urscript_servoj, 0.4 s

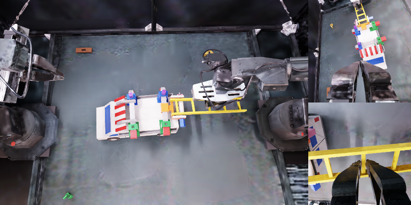R joints -10 -10 27 -1 69 77, 39 -163 143, 2 5 -100, 7 -100 -4, 5. L joints 20 -48 24 -12 70 33, 47 233 362, 5 -71 -70, -96 15 -22, 0. Camera -188 29 822, 34 -2 -94, -3 -100 1
servoj([-0.1680, -0.1692, 0.4715, -0.0110, 1.2022, 1.3498]) # right
rq_move(236) # right
servoj([0.3513, -0.8410, 0.4228, -0.2030, 1.2145, 0.5721]) # left
rq_move(255) # left

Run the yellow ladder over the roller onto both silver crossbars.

servoj([-0.1657, -0.1654, 0.4549, -0.0109, 1.2052, 1.3549]) # right
rq_move(255) # right
